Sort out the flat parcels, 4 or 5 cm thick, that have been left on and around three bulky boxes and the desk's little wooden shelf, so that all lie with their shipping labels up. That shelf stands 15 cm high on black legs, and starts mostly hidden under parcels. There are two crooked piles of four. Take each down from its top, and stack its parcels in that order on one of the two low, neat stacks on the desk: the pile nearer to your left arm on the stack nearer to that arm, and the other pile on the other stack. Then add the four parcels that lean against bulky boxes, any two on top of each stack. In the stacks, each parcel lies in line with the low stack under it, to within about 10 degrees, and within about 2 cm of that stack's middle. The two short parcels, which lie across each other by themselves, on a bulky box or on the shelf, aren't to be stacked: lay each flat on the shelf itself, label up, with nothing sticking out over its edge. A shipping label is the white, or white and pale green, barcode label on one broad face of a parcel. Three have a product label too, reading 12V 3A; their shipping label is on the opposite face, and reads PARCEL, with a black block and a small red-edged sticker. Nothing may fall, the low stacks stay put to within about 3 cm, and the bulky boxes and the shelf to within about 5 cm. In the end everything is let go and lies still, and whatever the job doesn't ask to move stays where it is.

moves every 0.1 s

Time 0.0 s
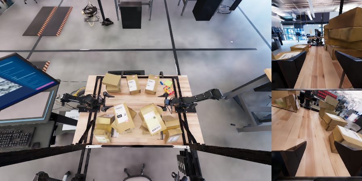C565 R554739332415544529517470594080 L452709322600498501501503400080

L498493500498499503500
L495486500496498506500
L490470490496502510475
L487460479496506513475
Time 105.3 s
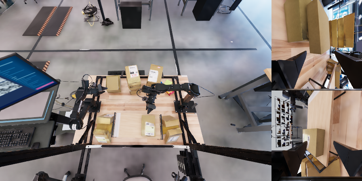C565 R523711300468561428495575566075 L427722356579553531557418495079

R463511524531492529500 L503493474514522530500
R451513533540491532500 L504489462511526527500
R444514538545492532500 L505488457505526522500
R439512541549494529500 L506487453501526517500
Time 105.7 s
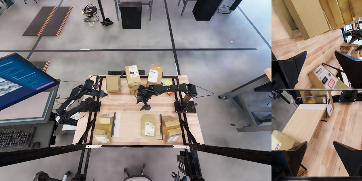C565 R503717313446575463463518591075 L429717340565575513573444460079

R438512543550495526500 L505486453500525515500
R439511544552498521500 L503486452500524512500
R440510544553501519500 L502485452501524510500
R444507544554506515500 L500486452503525508500
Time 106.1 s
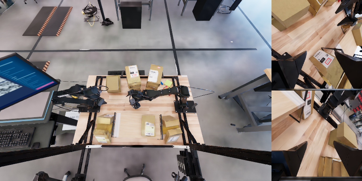C565 R482723329428569508463451579075 L430712323554584494564454438079

R448505543555509513500 L500486452504526506500
R455502542552516510505 L498488452508527504500
R462503541549521509505 L497489452511528502500
R475502532538523509500 L496494455517529499500
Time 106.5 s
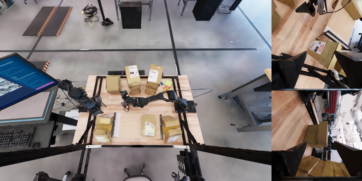C565 R462726348429527565483404521079 L428706301544589484534468411079

R484502524528523509500 L495499457522531497500
R492500513517517508500 L495504465524528494500
R497500508510512506500 L494506472523525493500
R499500503504505504500 L496505483518518493500
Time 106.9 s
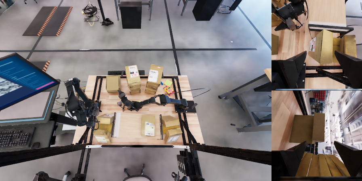C565 R459726353442504582494400500079 L426708289545589495499495400079

L498504489513513495500
L499502495506506498500
hold
hold
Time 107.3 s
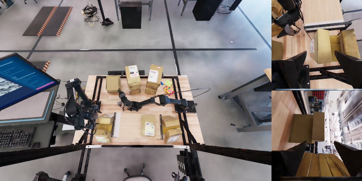C565 R459726354444502583496400499079 L426709286549587499487506401079

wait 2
R496498505
R492495510500499500500
R487495518
R484497522
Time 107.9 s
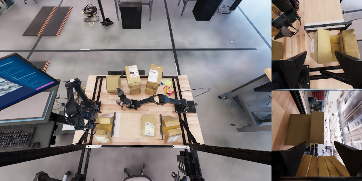C565 R455725359443502582496400500079 L426709286549587499487506401079

R486499519
R489499514
R493500507500500500489
R497502503500500500489
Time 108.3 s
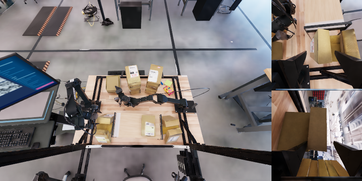C565 R451726364443502582495400500073 L426709286549587499487506401079

R499504500500500500481
R500504500500500500487
R499503499500500500481
R500503500500500500487
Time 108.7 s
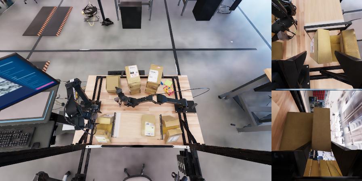C565 R451727364443503582495400500053 L426709286549587499487506401079

R500501500500500500474
R500500500500500500479
R500499500500500501480
R500500500500500500480
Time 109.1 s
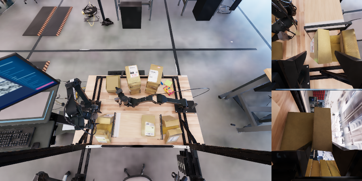C565 R451728364443503582495400500048 L426709286549587499487506401079

hold
R500498500
R500498500
R500491500
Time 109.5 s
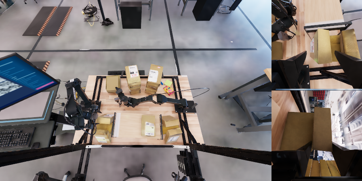C565 R451728364443503582494400500048 L426709286549587499487506401079

R500485500
R500481499
R500478500
R502472493493493506490
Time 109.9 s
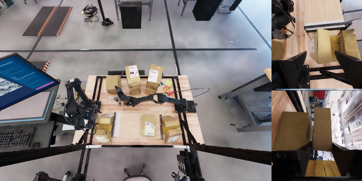C565 R451721364442504581494400501048 L426709286549587499487506401079

R503466485486486511490
R509458473472478519490
R513455466463474523490
R519455459456472522490
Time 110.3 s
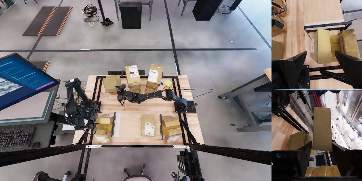C565 R455705353419515557514411543048 L426709286549587499487506401079

R524456457454471519490
R530460453453470513490
R533462450453468510490
R535470447453468504490
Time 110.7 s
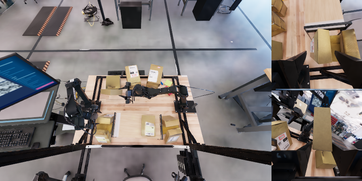C565 R466689333402520508499461592048 L426709286549587499487506401079

R535476445452469499490
R532488446452473491490
R527500447452475484490
R523510449453479476490
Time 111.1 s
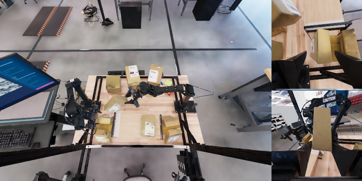C565 R477685315409521465469521593048 L426709286549587499487506401079

R521517452455481470490
R519519455458484466490
R518522457462486464490
R516518464469489467490
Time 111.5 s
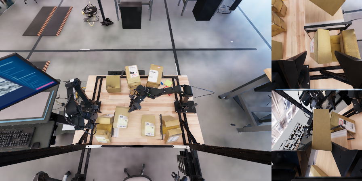C565 R485694294433526430482585549048 L426709286549587499487506401079

R514516470476491471490
R510511480484494479490
R507507486489496485490
R504502493495498493490
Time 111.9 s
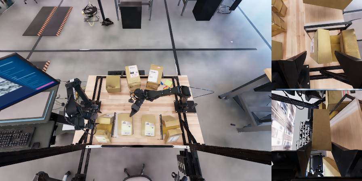C565 R489698287445526420505596528047 L426709286549587499487506401079

R502500497
hold
hold
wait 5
R503509498500505502490
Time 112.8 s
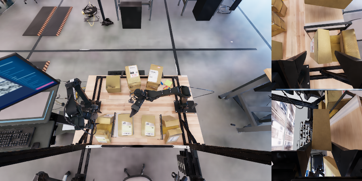C565 R490698286445526420505596528047 L426709286549587499487506401079

R506517497500510503490
R504523497500507502490
R501526500
R501521500
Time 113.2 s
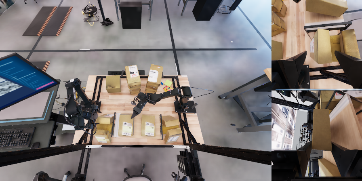C565 R491707285439525425505596528047 L426709286549587499487506401079

R500517499
R500508499500500500507
R500507500
R500509499505500499514
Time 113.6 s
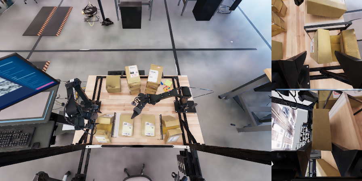C565 R491709285439524425504596528047 L426709286549587499487506401079

R500509498511500499510
R500509497517500499518
R500508496519500499512
R499507497517500499513
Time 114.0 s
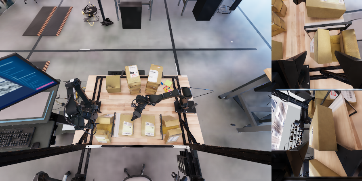C565 R491713284440542432505587549070 L426709286549587499487506401079

R500507497515501499506
R500504507508500499500
R501502516
R501500524
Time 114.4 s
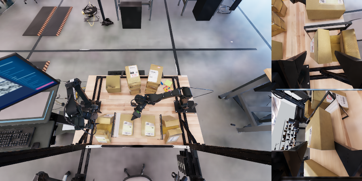C565 R491714288440549437506582557074 L426709286549587499487506401079

R501501525
R507494528
R513488530
R510491519
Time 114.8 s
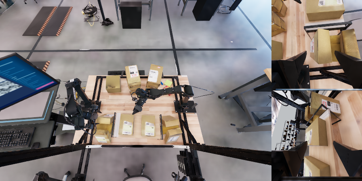C565 R494711298440548436506582557074 L426709286549587499487506401079

R504499505
R501503499
R501503499
R500502500
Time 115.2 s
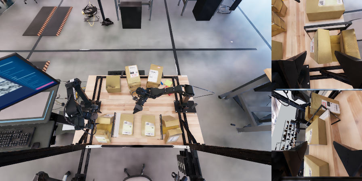C565 R495711299440548436505582557074 L426709286549587500487506401079

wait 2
R506494496502501500500 L502505496
R512489491504502499500 L505510492499500500500
R521477479506500501500 L506512495
R527470471507498502500 L507512499
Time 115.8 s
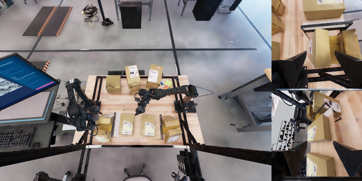C565 R501704293440552440506578562074 L427712284549587499488505401079

R532465463507495504500 L510518501
R533463461507494506500 L514523502
R528468466505495507500 L512521502
R524474471504496506500 L510515501
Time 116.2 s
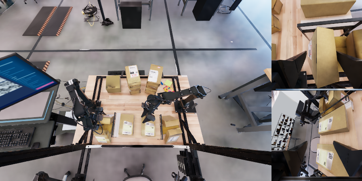C565 R512691278440553439494573568074 L432720285549587499488506401079

R516482481503497504500 L505507506500500500493
R512486487502498503500 L503502513500500500493
R505494494 L502499516500501500487
R502498498 L502498516500500500491
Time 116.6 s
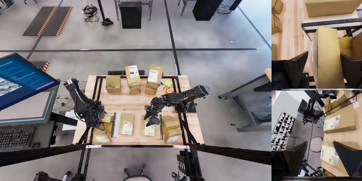C565 R516686273440552439490571570074 L433721289549587499488505401069

L501498516500500500487
L501497516500500500492
L501497516500501500487
L501497516500500500491
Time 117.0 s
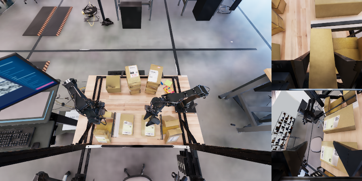C565 R516687273440552439490571570074 L434720296548588498488505401052

L500499509500500500477
L500500503500500499481
L500500500500501500484
L500500500500500500484
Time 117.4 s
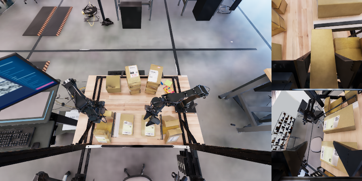C565 R516687273440552439490571570074 L434720298549587498488505401048

L500500500500500500484
hold
L500499501
L500491502
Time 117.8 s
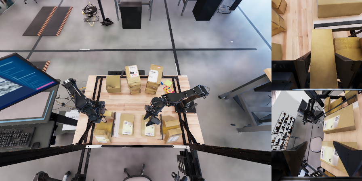C565 R516687273440552439490571570074 L434719298548587498488505401048

L501483503
L501479503
L500478503
L495475511508508502490
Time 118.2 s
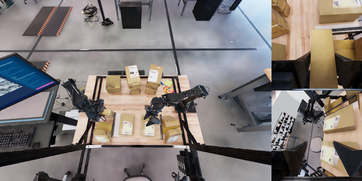C565 R516687273440552439490571570074 L434711299548588499487506401048

L491472518516515504490
L496459527523519500490
L502447534525519495490
L516440534523512487490
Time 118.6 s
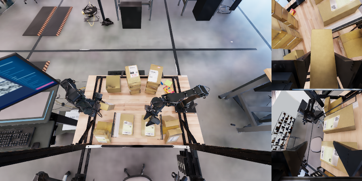C565 R516687273440552439490571570074 L434693310552584513464535413048

L528439530520506482490
L537440527519499479490
L539441527519497479490
L542447531522493483490
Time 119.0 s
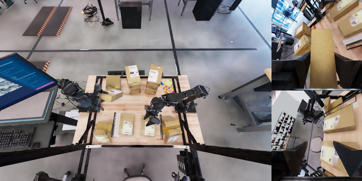C565 R516687273440552439490571570074 L449670321573561532479564427048

L545451535525489487490
L550466544528482495490
L553479551528477501490
L554497555523476505490
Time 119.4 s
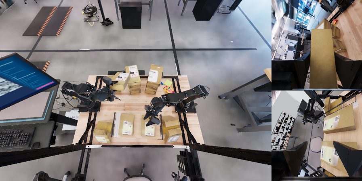C565 R516687273440552439490571570074 L470658339563538568498588453048

L553507555517478507490
L550515554512481506490
L547517553510483505490
L540515545507488503490
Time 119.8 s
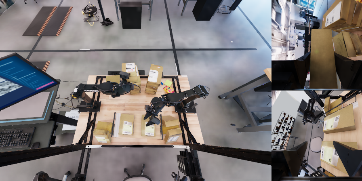C565 R516687273440552439490571570074 L491665360540529587500595469048

L533513538505491502490
L522509526503495500490
L515507518502496500490
L507503508
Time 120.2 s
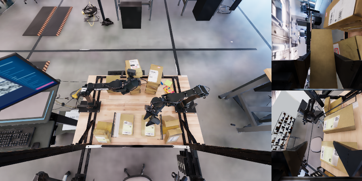C565 R516687273440552439490571570074 L499669370534526591501596473048

L502500503
hold
hold
hold
L496506501
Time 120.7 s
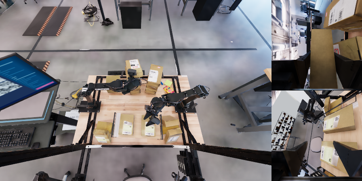C565 R516687273440552439490571570074 L500670370533525591501596473048

L493514502500499500490
L495517501
L499516500
L500510500500500500514
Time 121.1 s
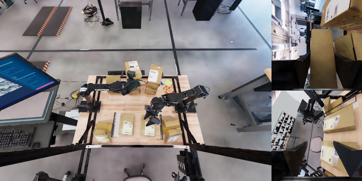C565 R516687273440552439490571570074 L498676371532525591501596473049

L500506500
L500506501495500499512
L500508502489500497500
L500510503484500496514
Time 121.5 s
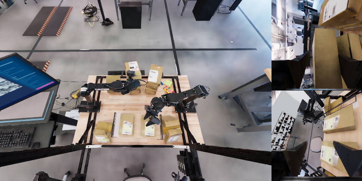C565 R516687273440552439490571570074 L498677371533531589503594466061

L500513503481500496513
L499512503483500497512
L500510502486500497506
L502506491492500499500
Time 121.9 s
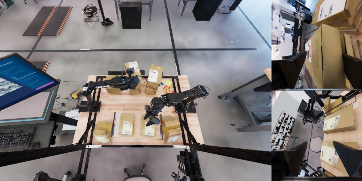C565 R516687273440552439490571570074 L497682372534550580507583445079

L504503480
L507501472
L507501471
L502494468
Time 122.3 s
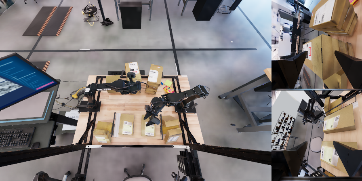C565 R516687273440552439490571570074 L499682363534551579507582444079

L497488466
L497491479
L499498494
L501502501
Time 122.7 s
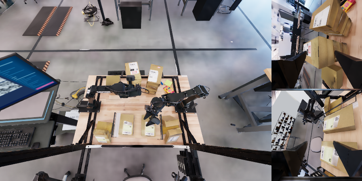C565 R516687273440552439490571570074 L498679354534551579508582444079

L500501500
hold
hold
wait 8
L495501491498501498500
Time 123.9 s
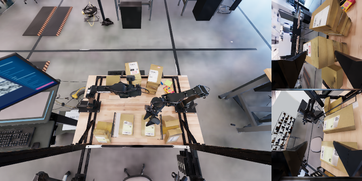C565 R516687273440552439490571570074 L498679354534551579507582443079

L490501481494502496500
L480506465488504495500
L472510454484505495500
L466515444481506497500
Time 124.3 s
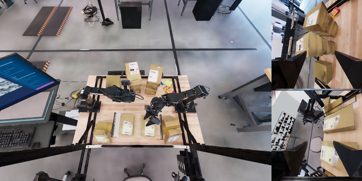C565 R516687273440552439490571570074 L491681342540560570509573432079

L462518440480507498500
L460521439478507499500
L459521440477506499500
L458522441477506501500
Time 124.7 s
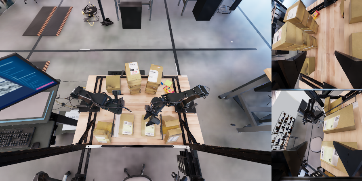C565 R516687273440552439490571570074 L472689315546578542502546411079

L457521442477505502500
L456521442476505504500
L456521442475505505500
L455520443476505507500
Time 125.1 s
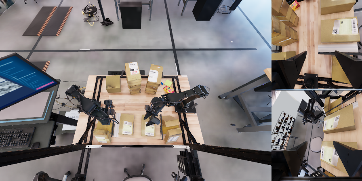C565 R516687273440552439490571570074 L453698292543590511494515401079

L454519443476505508500
L454518446477504510500
L455516448478504511500
L461512457482503510500
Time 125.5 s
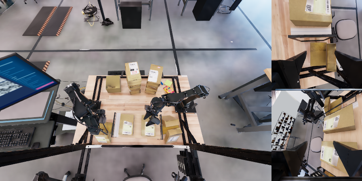C565 R516687273440552439490571570074 L435705271529594481488484402079

L468510465486503509500
L478507476490502506500
L484505483493501505500
L492502492497500502500
